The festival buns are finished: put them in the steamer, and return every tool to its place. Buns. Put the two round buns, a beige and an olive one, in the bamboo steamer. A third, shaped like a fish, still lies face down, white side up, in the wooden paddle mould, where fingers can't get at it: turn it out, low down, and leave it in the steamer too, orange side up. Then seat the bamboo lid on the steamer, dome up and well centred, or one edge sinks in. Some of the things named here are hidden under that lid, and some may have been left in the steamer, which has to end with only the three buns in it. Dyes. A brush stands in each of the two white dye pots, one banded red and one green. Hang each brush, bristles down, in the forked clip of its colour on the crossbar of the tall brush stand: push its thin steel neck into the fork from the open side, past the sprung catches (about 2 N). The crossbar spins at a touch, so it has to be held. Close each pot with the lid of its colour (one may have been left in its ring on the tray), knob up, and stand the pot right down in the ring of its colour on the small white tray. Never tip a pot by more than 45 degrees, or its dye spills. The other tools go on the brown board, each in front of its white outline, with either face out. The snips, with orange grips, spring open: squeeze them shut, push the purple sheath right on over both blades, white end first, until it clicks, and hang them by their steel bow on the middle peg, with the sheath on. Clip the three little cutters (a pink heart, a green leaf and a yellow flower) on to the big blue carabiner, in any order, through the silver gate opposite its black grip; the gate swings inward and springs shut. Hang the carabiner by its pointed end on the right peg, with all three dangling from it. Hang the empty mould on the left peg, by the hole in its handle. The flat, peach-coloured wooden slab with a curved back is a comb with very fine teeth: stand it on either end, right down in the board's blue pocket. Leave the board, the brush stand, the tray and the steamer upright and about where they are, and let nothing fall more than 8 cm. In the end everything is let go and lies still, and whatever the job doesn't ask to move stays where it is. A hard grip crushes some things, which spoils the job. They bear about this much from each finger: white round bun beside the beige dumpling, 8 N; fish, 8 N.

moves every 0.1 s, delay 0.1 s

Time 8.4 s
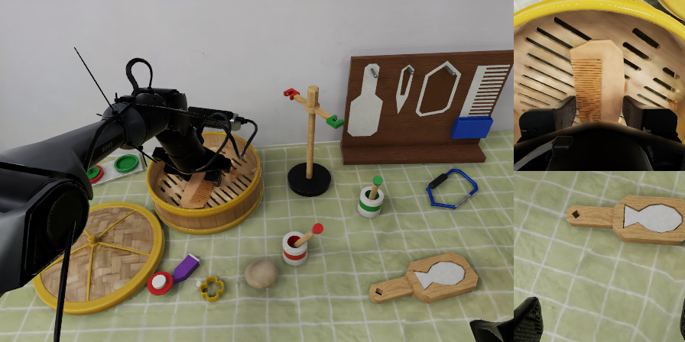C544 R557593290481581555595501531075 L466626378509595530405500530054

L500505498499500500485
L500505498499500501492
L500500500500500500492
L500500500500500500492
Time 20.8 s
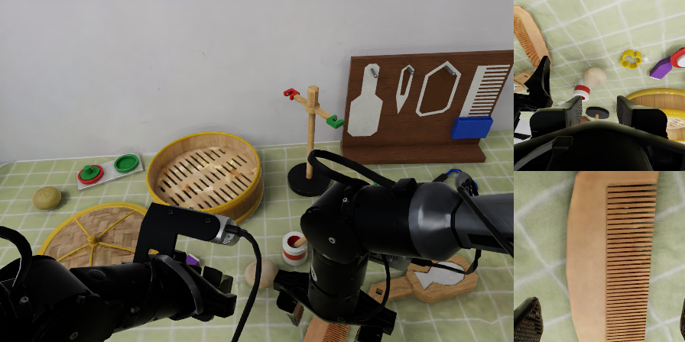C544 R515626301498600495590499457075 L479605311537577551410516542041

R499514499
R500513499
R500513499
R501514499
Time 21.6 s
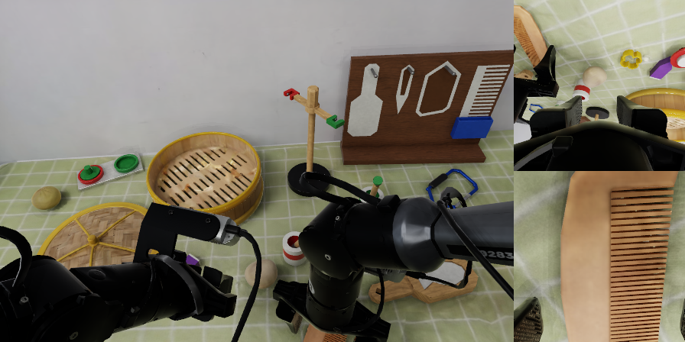C544 R514632301498600495590500456075 L479605311537577551410516542041

R501505499
R501505499499500500492
R501504499499500500492
R501502499500500500491
R501501500500500500494
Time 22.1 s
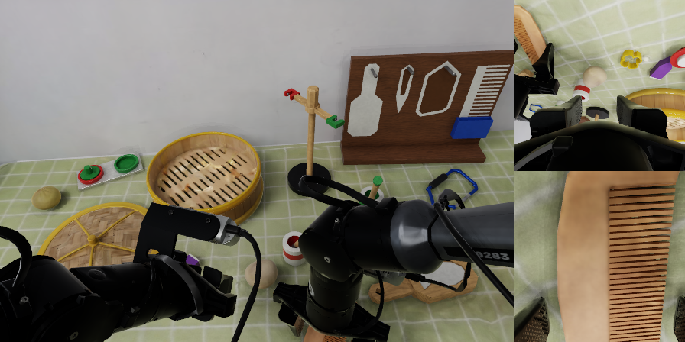C544 R514633300498600494590499456066 L479605311537577551410516542041

hold
hold
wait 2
R500500501500500500492
R500500501500500500492
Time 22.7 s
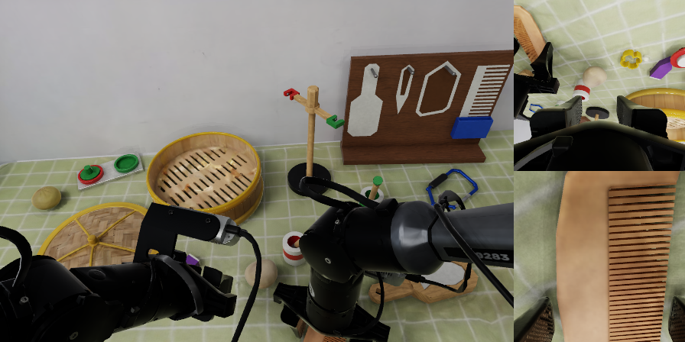C544 R514633300497600494590500455060 L479605311537577551410516542041

R500500500500500500485
R500500500500500500485
R499500500500500500485
R500500500500500500492
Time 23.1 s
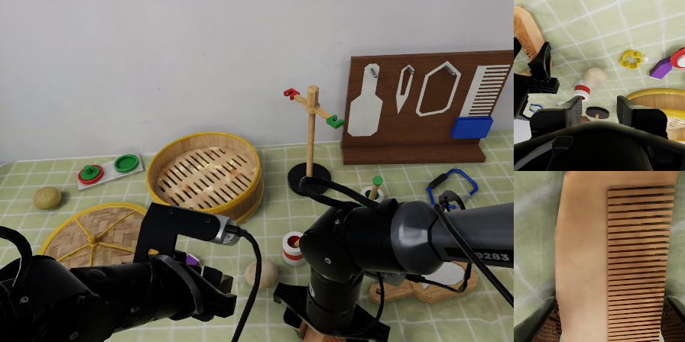C544 R514633300497600494590500455054 L479605311537577551410516542041

R500500501500500500492
R500500501500500500492
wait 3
R502484502501500501490
R504469504502500502490
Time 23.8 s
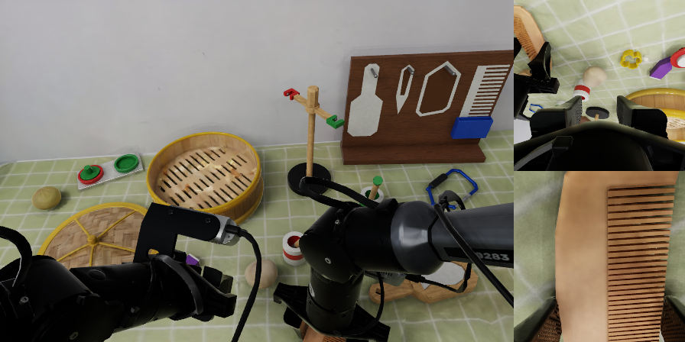C544 R514633300498600494590500456054 L479605311537577551410516542041

R515455514508502507490
R525446524514505512490
R533446530519507514490
R534450532521507514490
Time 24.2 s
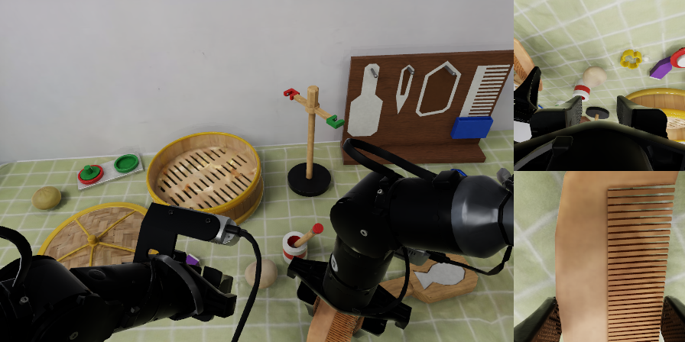C544 R519620304489599503588511453054 L479605311537577551410516542041

R534452533523506512490
R535452533524505511490
R537454534525505508490
R539456535526505506490
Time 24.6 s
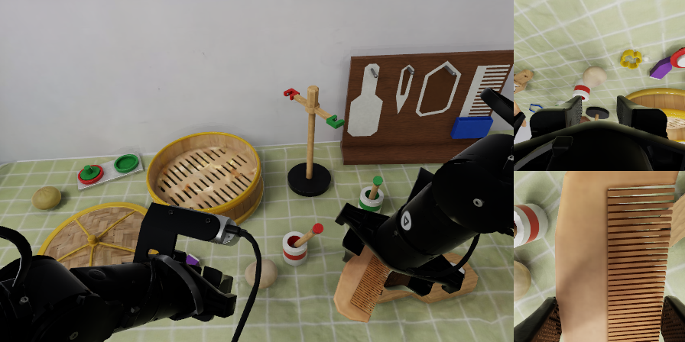C544 R530606315477594527580534451054 L479605311537577551410516542041

R537463534525504503490
R535469531523503501490
R531474527520503500490
R532477527520502498490
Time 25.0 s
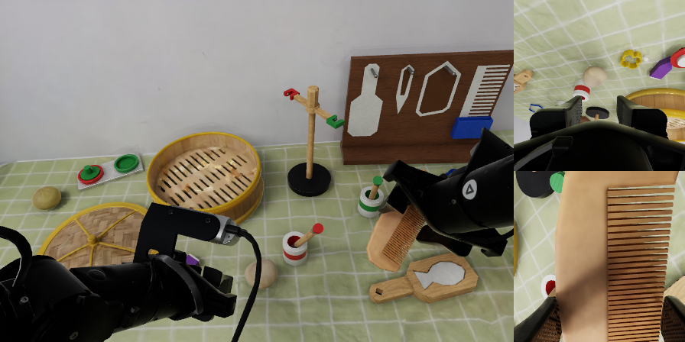C544 R542596325475583549576548456054 L479605311537577551410516542041

R533479528520502497490
R533480528520502496490
R534482529519502494490
R535484529519501493490
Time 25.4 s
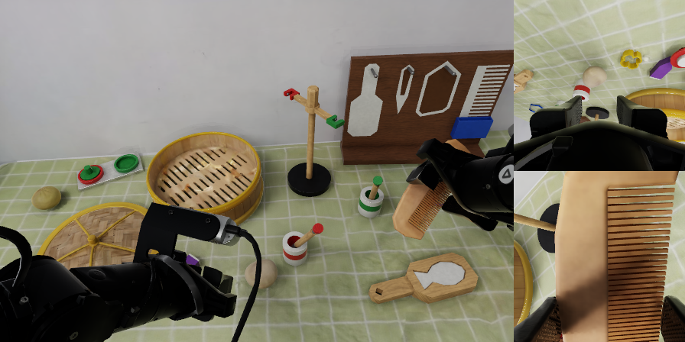C544 R552591334480574565576553463054 L479605311537577551410516542041

R535486528519501492490
R536489529518501491490
R536493529516502490490
R535494529515501489490
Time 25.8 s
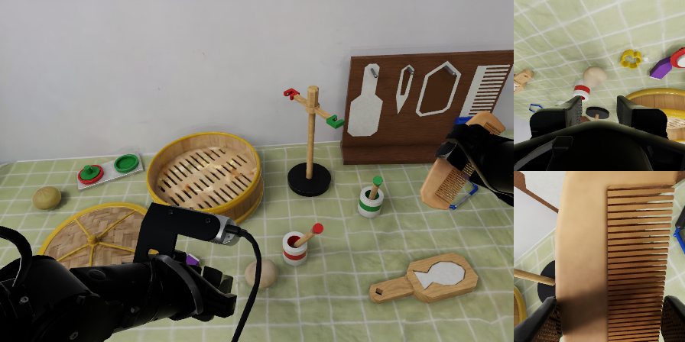C544 R564589343487562577580553471054 L479605311537577551410516542041

R535494528515501488490
R536494529515501486490
R535494528514501486490
R535494528513501486490
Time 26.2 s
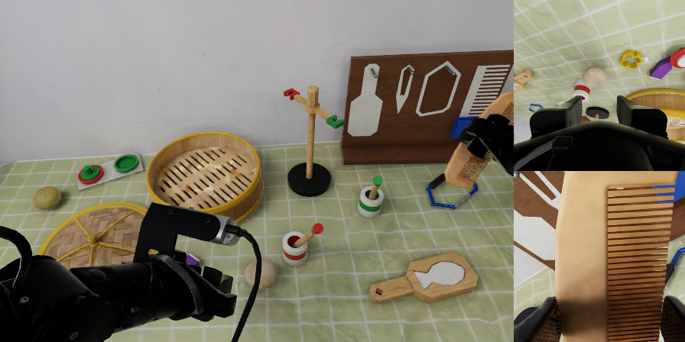C544 R576589352496552585586545477054 L479605311537577551410516542041

R536493528514501486490
R534490528514501486490
R532487531515500484490
R531486534516499482490
